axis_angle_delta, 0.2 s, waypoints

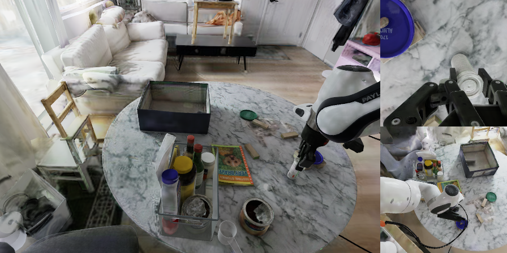R 476 -149 77, -2 0 -100, -47 88 1, 34. Camera 369 454 597, 59 -51 -63, -63 -78 5

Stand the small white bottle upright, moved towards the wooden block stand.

position: -0.2 -0.1 -0.9; rotation: 0.01 -0.99 0.12 0.8; gripper: 0.0
